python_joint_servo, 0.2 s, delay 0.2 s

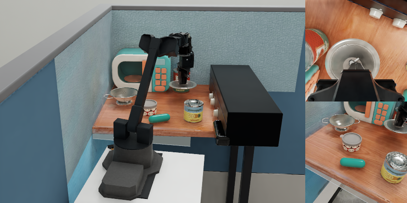R joints -10 41 -36 -1 86 52, 439 -79 76, -3 0 -100, -88 -48 2, 2. Camera -837 -213 512, 91 18 -37, 19 -98 0
arm.servo_j([-0.166, 0.713, -0.625, -0.012, 1.499, 0.909])
arm.gripper.move(0.002)

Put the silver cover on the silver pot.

arm.servo_j([-0.062, 0.595, -0.457, -0.011, 1.441, 1.010])
arm.gripper.move(0.000)
